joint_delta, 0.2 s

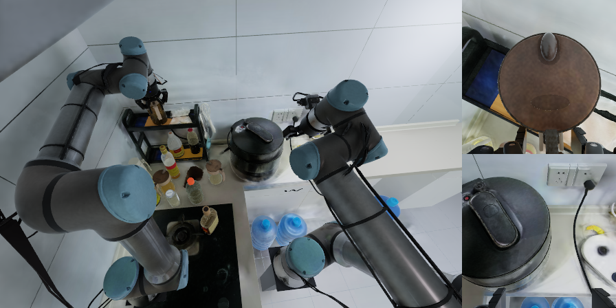R joints -71 -54 -113 -77 82 -163, 377 -357 397, 45 0 -89, 0 -100 0, 87. L joints -87 -101 -73 -81 96 -200, 638 237 395, 25 11 -96, 41 -91 0, 49. Camera -108 -59 911, 64 -4 -77, -9 -100 -3

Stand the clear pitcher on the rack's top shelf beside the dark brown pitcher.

L483522478489502468499
